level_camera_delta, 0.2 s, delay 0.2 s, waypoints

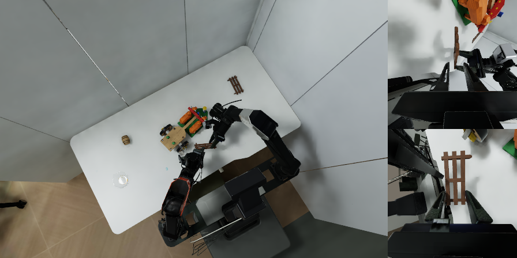R 91 1380 232, -48 61 -63, -9 69 72, 42. L 50 1357 192, 40 62 68, -3 -73 68, 30. Camera 1462, 0 98 22, 100 0 0

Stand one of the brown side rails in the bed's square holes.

R499498501501501501458 L504509505498499500499
